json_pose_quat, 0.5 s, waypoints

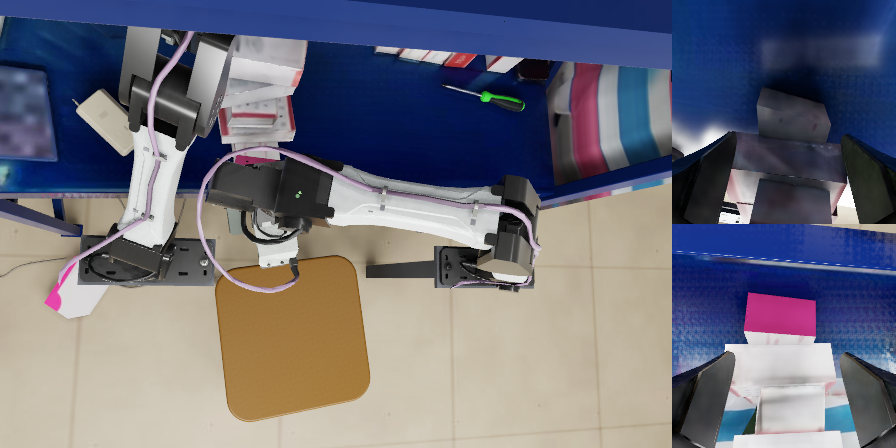R 145 135 86, 21 8 -97, -18 98 5, 86. L 399 178 88, 14 13 -98, 20 -98 -10, 86. Camera -28 197 849, 12 -23 -96, 1 -97 24
{"right": {"position": [0.145, 0.135, 0.086], "rotation": [0.108, -0.089, 0.990, 0.033], "gripper": 0.086}, "left": {"position": [0.399, 0.178, 0.088], "rotation": [0.057, -0.991, -0.095, -0.074], "gripper": 0.086}}

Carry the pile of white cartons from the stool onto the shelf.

{"right": {"position": [0.144, 0.136, 0.110], "rotation": [0.117, -0.082, 0.988, 0.050], "gripper": 0.087}, "left": {"position": [0.395, 0.178, 0.109], "rotation": [0.056, -0.990, -0.100, -0.085], "gripper": 0.087}}
